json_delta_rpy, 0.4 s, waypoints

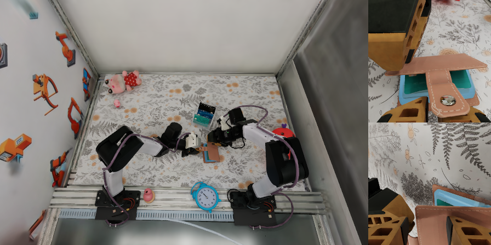R 265 -128 59, 2 68 -73, -1 -73 -68, 35. L 233 -76 48, -1 -91 -42, -100 1 -1, 6. Camera -118 -12 946, 48 2 -87, 2 -100 -1

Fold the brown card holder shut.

{"right": {"position": {"x": -3.8, "y": -0.4, "z": -8.5}, "rotation": {"roll": -1.0, "pitch": 1.5, "yaw": 0.0}, "grip": 0.36}, "left": {"position": {"x": -5.1, "y": 7.1, "z": -14.8}, "rotation": {"roll": 1.6, "pitch": 1.1, "yaw": 0.4}, "grip": 0.06}}
